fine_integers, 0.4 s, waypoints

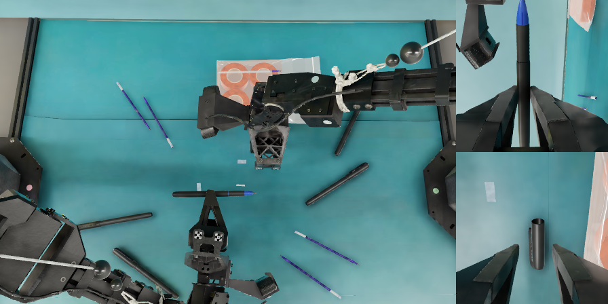R 100 -58 34, 2 3 -100, 100 0 2, 26. L -31 33 103, 99 -10 1, 1 3 -100, 9. Camera -167 7 801, 30 0 -95, 1 -100 0
9989,-5825,3379,-22097,-22196,-481,2597,-3098,3296,10320,-11278,12892,-12637,858

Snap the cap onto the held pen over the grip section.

10022,-6679,2846,-22182,-22287,-106,2626,-3089,3291,10306,-11268,12898,-12646,0
